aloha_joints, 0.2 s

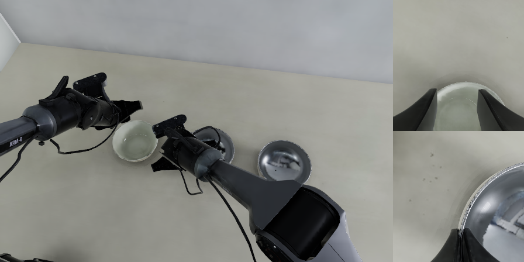R joints 54 127 -93 -18 48 34, 331 51 58, 33 3 -94, 47 -87 14, 4. L joints -10 99 -56 12 23 -45, 397 242 119, 50 0 -87, 35 -92 20, 36. Camera 31 -23 728, 50 8 -86, 15 -99 0
[-0.181, 1.723, -0.979, 0.213, 0.403, -0.789, 0.36, 0.941, 2.216, -1.618, -0.318, 0.837, 0.591, 0.04]

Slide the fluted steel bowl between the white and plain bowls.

[-0.181, 1.723, -0.979, 0.213, 0.403, -0.789, 0.37, 0.952, 2.227, -1.619, -0.328, 0.813, 0.612, 0.00]
